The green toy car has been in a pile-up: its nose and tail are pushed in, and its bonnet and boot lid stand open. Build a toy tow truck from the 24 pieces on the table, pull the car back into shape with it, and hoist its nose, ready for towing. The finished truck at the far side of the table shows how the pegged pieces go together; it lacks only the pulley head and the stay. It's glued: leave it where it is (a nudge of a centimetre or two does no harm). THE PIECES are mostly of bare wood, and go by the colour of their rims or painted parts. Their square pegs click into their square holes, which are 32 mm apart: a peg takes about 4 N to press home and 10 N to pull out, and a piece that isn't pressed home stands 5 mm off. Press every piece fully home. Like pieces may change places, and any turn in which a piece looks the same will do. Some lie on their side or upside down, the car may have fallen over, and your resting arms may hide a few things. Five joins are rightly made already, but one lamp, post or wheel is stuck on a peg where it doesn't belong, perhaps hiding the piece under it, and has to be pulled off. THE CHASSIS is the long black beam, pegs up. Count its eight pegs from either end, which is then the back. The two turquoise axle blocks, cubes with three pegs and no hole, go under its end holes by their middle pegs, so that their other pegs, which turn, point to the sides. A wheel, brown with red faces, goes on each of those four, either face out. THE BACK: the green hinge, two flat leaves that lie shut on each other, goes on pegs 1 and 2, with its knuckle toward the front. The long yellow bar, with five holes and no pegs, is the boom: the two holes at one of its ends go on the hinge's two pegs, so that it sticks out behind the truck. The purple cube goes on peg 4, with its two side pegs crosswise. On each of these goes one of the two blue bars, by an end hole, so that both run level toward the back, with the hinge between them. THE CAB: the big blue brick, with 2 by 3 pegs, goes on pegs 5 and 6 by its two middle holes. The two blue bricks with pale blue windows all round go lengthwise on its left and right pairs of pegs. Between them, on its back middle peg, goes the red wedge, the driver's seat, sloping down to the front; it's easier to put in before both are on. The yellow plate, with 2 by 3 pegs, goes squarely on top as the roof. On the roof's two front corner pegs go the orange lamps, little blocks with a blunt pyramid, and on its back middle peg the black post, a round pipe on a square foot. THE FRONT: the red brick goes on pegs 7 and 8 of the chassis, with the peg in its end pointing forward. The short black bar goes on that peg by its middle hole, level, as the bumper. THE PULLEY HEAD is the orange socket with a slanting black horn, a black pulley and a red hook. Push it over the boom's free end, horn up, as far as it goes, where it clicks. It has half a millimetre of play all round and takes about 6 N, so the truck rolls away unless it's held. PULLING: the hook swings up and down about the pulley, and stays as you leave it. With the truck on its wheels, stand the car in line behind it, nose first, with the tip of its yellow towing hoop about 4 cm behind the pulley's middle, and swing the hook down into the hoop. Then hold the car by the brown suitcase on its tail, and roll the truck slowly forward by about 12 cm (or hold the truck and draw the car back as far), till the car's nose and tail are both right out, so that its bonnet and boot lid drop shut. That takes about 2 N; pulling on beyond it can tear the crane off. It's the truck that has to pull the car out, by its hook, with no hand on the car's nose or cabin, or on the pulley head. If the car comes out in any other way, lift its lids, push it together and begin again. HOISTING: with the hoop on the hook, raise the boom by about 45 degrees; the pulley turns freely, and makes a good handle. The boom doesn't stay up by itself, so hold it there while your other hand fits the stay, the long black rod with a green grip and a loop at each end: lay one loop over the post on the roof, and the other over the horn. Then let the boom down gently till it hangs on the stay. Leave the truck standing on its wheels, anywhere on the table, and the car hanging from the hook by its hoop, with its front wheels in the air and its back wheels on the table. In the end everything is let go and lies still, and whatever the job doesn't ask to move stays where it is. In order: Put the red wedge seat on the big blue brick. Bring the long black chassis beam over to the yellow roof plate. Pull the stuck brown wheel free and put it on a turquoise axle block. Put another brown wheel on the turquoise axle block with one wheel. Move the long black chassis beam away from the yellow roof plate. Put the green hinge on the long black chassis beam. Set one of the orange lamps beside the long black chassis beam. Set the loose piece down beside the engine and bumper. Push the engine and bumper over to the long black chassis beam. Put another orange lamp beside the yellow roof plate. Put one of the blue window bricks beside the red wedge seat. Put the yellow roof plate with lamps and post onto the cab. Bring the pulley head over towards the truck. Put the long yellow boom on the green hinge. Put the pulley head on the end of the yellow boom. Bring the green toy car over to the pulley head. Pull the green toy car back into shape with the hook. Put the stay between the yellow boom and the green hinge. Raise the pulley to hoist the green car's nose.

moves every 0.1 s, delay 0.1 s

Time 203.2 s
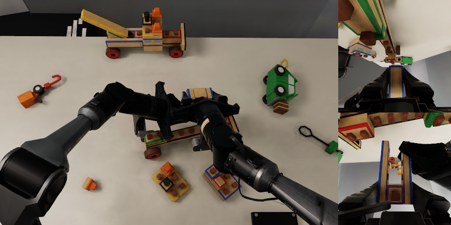C564 R521663342481551584402486486063 L516682337580558511486501599031

R500500500 L500500500500500500515
L500500500500500500510
R498503498 L499500504
R498503498 L488491503
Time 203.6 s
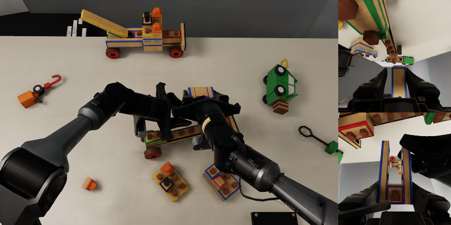C564 R522662343481550584402484488063 L517682336581558509487502599045

R498503498 L476482503
R506499504498505501490 L464463505507497500500
R515496511496512503490 L456447509513495499500
R526494515492522508490 L454437512518493499500
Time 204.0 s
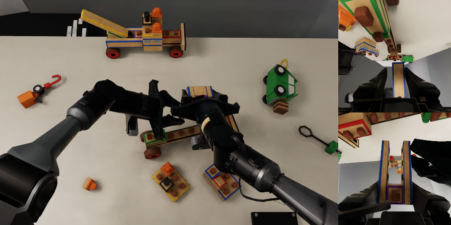C564 R521660343481549585402482489063 L510675335581558511488499599045

R535497517487530510490 L453434512521492499500
R534502510481533514490 L457442511520491500500
R531507503477533517490 L461449509519491501500
R519517491471529519490 L468461506516493502500
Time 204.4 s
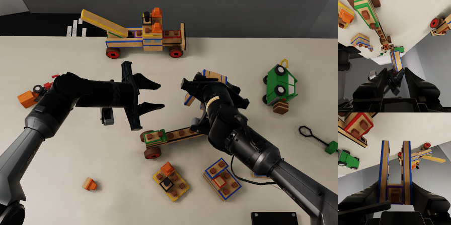C564 R531656349501558582408469523063 L497653337581552527482478596045

R508524483468526521490 L472469505513493502500
R492532476465520523490 L481482506508495501500
R481537471463516525490 L488491507505496501500
R470542469463513526490 L492496508503497501500
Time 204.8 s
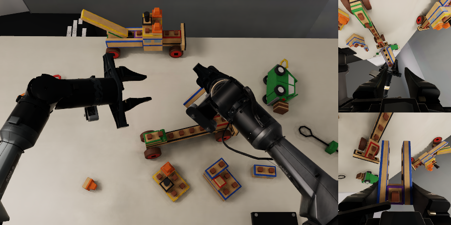C564 R534660345506582557429464560063 L490644336579549536479467592045

R464543468463511527490 L494497508503497501500
R460544469464511528490 L494497508503496500500
R458543471464512529490 L494496509503496500500
R459538475466514528490 L495497507502497500500
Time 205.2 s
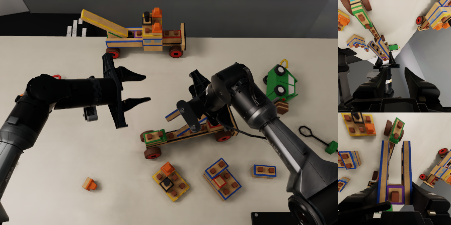C564 R524673336486597522450474582063 L490644336579550536479467592045

R461532478468514527490 L496497507502497500500
R467525482472514523490 L497497506
R471521485475513521490 L499498504
R480524489483508514490 L499498502
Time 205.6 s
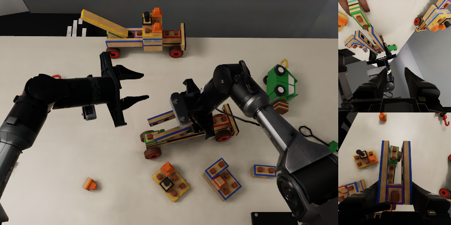C564 R513681331461592497469490595063 L489644337578549538477466591045

R488528492489505508490
R493522495494502504490
R496514497497501503490
R496507497497501503490
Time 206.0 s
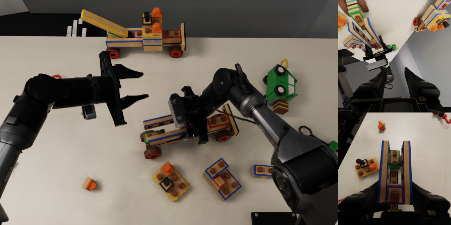C564 R510688329454588490475498597063 L489644338578549539477465591045

R497505496497501502490
R497505496497500502490
R497505496497500502490
R497504496
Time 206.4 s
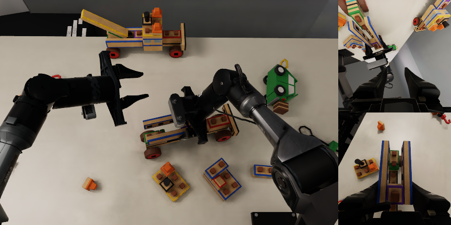C564 R510688329453588490476498597063 L489644338578549539477465591045

R498503498
R499501499
hold
hold
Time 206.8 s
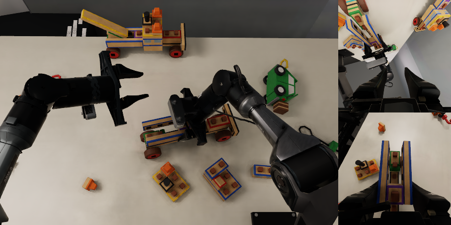C564 R509689329452587488476500597063 L489644338578549539477465591045

hold
R500503500
R499505499
R498507499499499499490
R498508500
R497505499
R497501500
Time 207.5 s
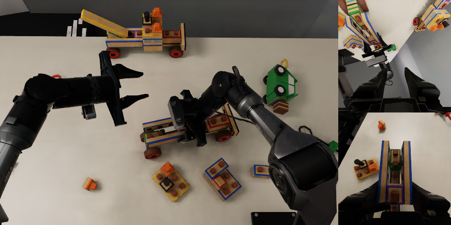C564 R510692329453587487476501597063 L489644338578549539477465591045

R497499500
R497499500
R497499500
R497499500
R498499500
hold
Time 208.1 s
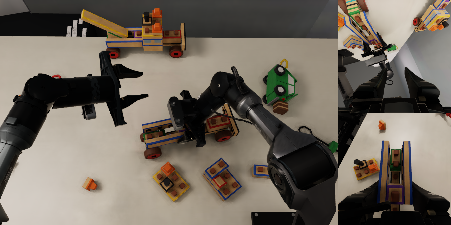C564 R509692328453587487475501597063 L489644338578549539477465591045

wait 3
R500499501
R500500502
hold
hold
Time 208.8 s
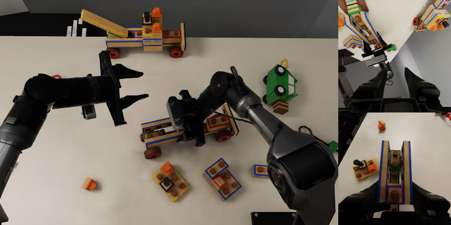C564 R509692329453587487475501597063 L489644338578549539477465591045

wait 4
R501501499
R501503499
R501504499
R501505499
R501506498
R501506498
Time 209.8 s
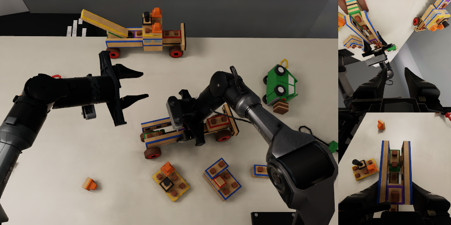C564 R508692329453587488475500597063 L489644338578549539477465591045

R501505497
R501504497
R501504497
R501504497
R501504497
R501504497
R501504497
R501503498
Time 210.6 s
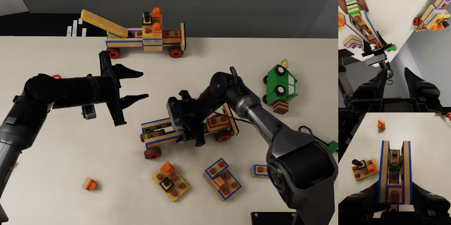C564 R508692329452587488475500597063 L489644338578549539477465591045

R501503498
R501503499
R501503499
R501503499
R501502499
R501502498
R501501498
R501501498
R501501498
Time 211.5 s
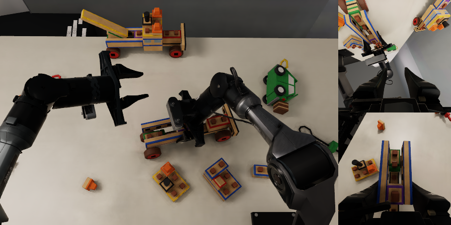C564 R508692329452587488476500597063 L489644338578549539477465591045

R501501498
R501501498
R501501498
R501501498
R501501498
hold
hold
hold
R501500499
R501499499
R501499498
R500498498500499500490
R500498498
R500498498
R500498499
R500498499
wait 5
R499498501
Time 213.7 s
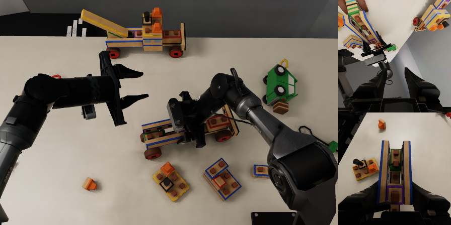C564 R509693328453587488475500597063 L489644338578549539477465591045

R499498501
R499498501
R499497501
R500497501
R500497501
R500497501
R499497502
R499498502
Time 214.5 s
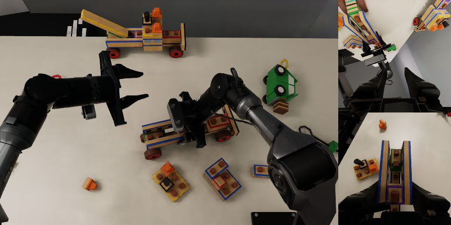C564 R509692328453587487474501597063 L489644338578549539477465591045

R499498502
R498498503
R499498503
R499498503
R499499503
R499499503
R499499503
R499499502
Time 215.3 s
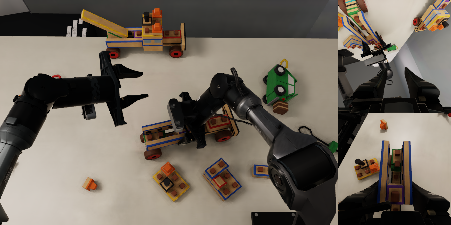C564 R509692327453587486474501597063 L489644338578549539477465591045

R499499502
hold
hold
hold
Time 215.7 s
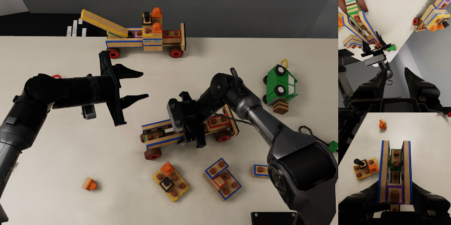C564 R509692328453587487474500597063 L489644338578549539477465591045

R499499501
R499499502
R499500502
hold
R500502500
R500502500
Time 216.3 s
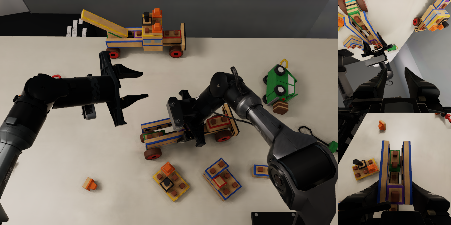C564 R509692329453587488474499597063 L489644338578549539477465591045

R500503499
R500503499
R501503499
R500502499
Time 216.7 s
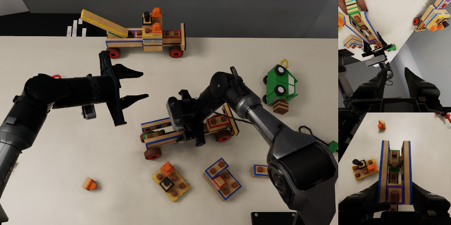C564 R508692329453587488474499597063 L489644338578549539477465591045

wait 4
R500500498
R501500498
R501500498
R501500497
R501500497
R501500497
R501500497
R501500498
R501500498
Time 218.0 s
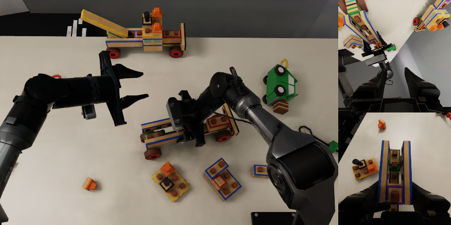C564 R509692329453587488474500597063 L489644338578549539477465591045

hold
hold
hold
hold
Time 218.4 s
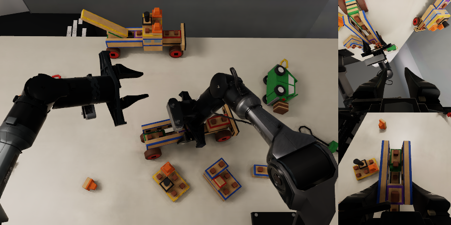C564 R509692328453587487474500597063 L489644338578549539477465591045

hold
hold
hold
R500499500
R500499499
hold
hold
hold
hold
hold
hold
hold
R500501501
hold
hold
hold
hold
hold
R499501501
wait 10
R500500501
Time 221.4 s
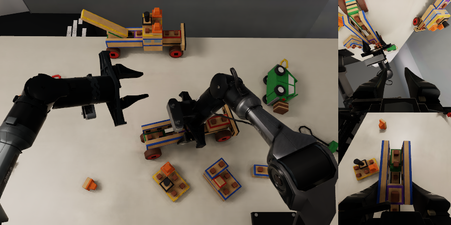C564 R509692328453587487474500597063 L489644338578549539477465591045

R500501502
R500502502499500500490
R500502501
hold
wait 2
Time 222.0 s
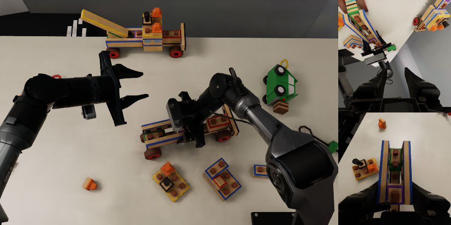C564 R509693328453587487474501597063 L489644338578549539477465591045

hold
R500502500
R500504500
R500506500
R500507500
R500508500
R501509500
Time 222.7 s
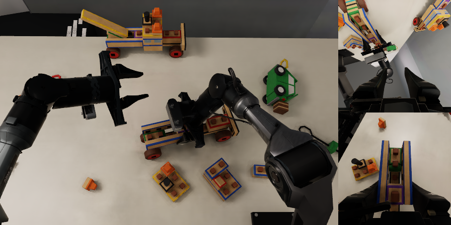C564 R508694328453587486474501597063 L489644338578549539477465591045

R501508499
R501506499
R501505499
R501504499
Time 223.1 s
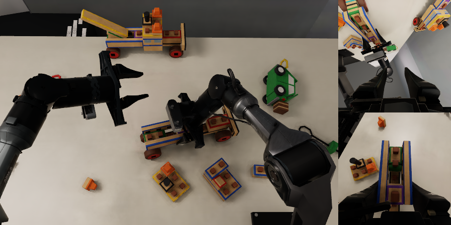C564 R508696328453587486474501597063 L489644338578549539477465591045

R501504499
R501504499
R501503499
R501502499
hold
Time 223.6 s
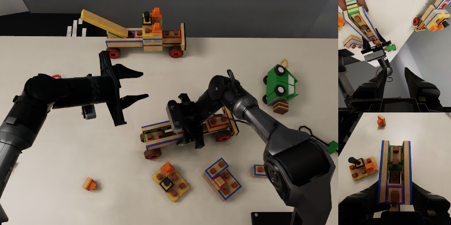C564 R509697328453587487474501597063 L489644338578549539477465591045

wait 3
R500501499
R500502499
R500503500
R501504500499499499490
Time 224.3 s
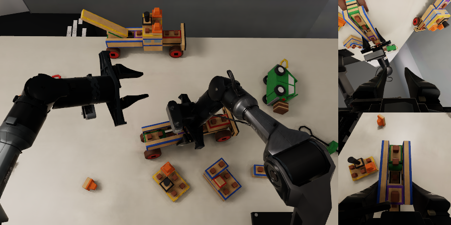C564 R509697328453587487475501597063 L489644338578549539477465591045

R501503500
hold
hold
hold
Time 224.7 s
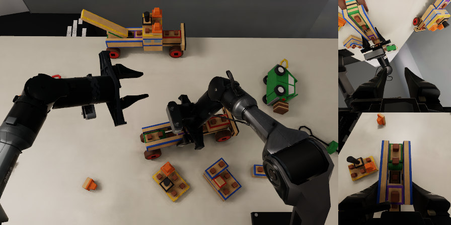C564 R509698328453587486474502597063 L489644338578549539477465591045

hold
R500499499
hold
R503510496499499499490
R506520493497499497490
R508528491495499496490
R510535489494499495490
R510532489495499495490
R509530489495500495490
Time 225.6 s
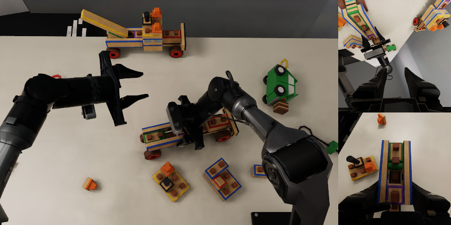C564 R509699328453587485474502596063 L489644338578549539477465591045

R509529490495500495490
R510529489495499495490
R506518494497500497490
R502506498500500498490
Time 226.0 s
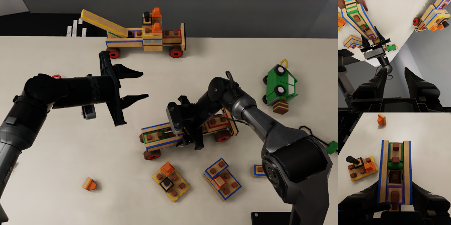C564 R508699328452587485474502596063 L489644338578549539477465591045

R502504499500500499490
R501501501501501499490
R501502500
R502503500
R502503500
R501503500
R501503500
R501503500
R501503500
R501503500
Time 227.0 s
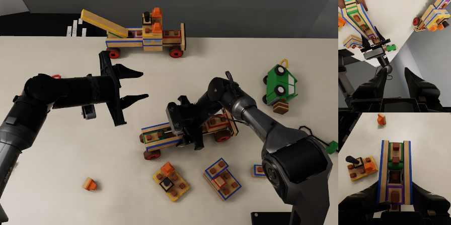C564 R508699328453587486474502596063 L489644338578549539477465591045

R501503499
R501502499
R501502499
R501502499
hold
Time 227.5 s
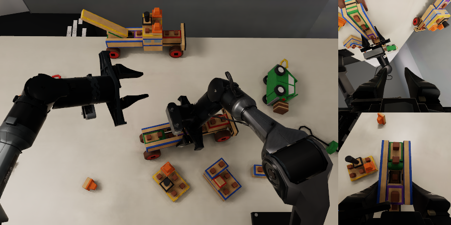C564 R508699328453587486474501597063 L489644338578549539477465591045

R501503499
R502505498499499499490
R503507497
R503509497498499499490
R502509497497500498490
R502508497497500498490
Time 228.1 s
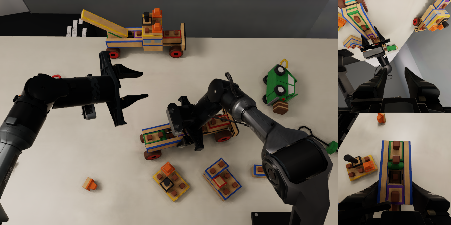C564 R509700328453587486474501597063 L489644338578549539477465591045

R502508497497500499490
R502508497
R502508497
R502508497
R502508497497499499490
R502508497497499499490
R502507497
R502507497
R502509496497500498490
R503511495497500498490
R503512495496499498490
R504513495496499498490
R504513495496499498490
R504512495496499498490
R502508496497500499490
R501504498498500499490
R500501499499500500490
R499497500500500501490
R499497500
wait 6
R500499500500500500515 L490512499500502505500
R500499499500499500515 L480523498500503510500
R500499499500499500510 L464541494498506517500
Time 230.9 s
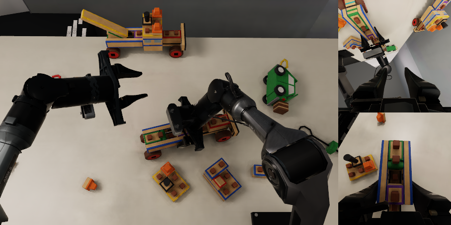C564 R509700328454588486474501596071 L487644338577550540477464590045

R500498500 L453555488496509522500
R500498501 L445563481494512524500
R499498501 L441568475492514525500
R501484501 L441570468489515523500
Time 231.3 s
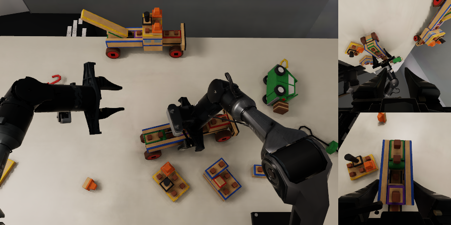C564 R509701328454588485473502596076 L471659335566568532493463592045

R502470502 L443569463487516520500
R500451513505503502500 L447567456486517517500
R497437525508506503500 L450566450485518514500
R490431540513509506500 L456561444484519510500
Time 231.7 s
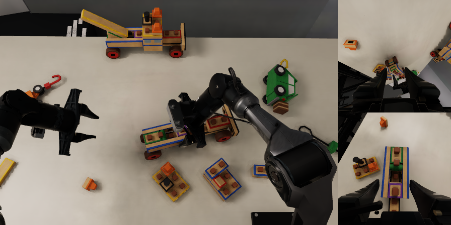C564 R509692329453587487473500596076 L452680324553584514515475596045

R484430550515512509500 L461556440484520507500
R481429553516513511500 L473545442484518503500
R481428553517514512500 L483538444485517500500
R483428548516513514500 L497532458488511498500
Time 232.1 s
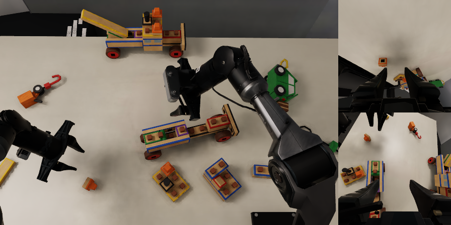C564 R503669345445583507485481597076 L440697306546588491535492593045

R484425544515513515500 L507530471491507497500
R487421538515512517500 L507520484495503498500
R488417533515512518500 L504512493
R492413525515511520500 L504506496
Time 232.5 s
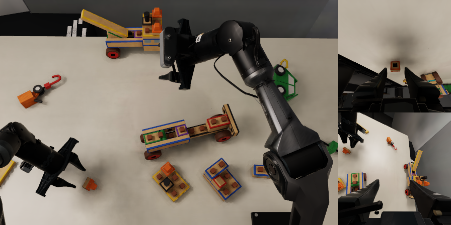C564 R498646359436571529501463593076 L440705298546586480542499591045

R495411519515511521500 L504504497
R502409511516510522500 L504504496
R507408505516510522500 L504504496
R522419503514511518500 L503503497
